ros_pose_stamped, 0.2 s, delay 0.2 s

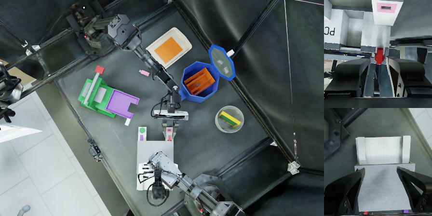R -122 -247 162, -19 -27 -94, -82 57 0, 64. L 9 -139 109, -54 -71 -46, 82 -57 -9, 25. Camera -63 -163 1283, 10 12 -99, 83 -56 1
right_pose: {position: {x: -0.1217, y: -0.2472, z: 0.1617}, orientation: {x: 0.457, y: -0.874, z: 0.078, w: 0.149}}
right_gripper: {position: 0.0638}
left_pose: {position: {x: 0.0091, y: -0.1393, z: 0.1088}, orientation: {x: 0.746, y: 0.414, z: -0.478, w: 0.207}}
left_gripper: {position: 0.0253}

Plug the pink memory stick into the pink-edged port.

right_pose: {position: {x: -0.0679, y: -0.2329, z: 0.1918}, orientation: {x: 0.467, y: -0.882, z: 0.036, w: 0.056}}
right_gripper: {position: 0.0646}
left_pose: {position: {x: 0.0279, y: -0.1108, z: 0.1241}, orientation: {x: 0.749, y: 0.412, z: -0.475, w: 0.210}}
left_gripper: {position: 0.0276}
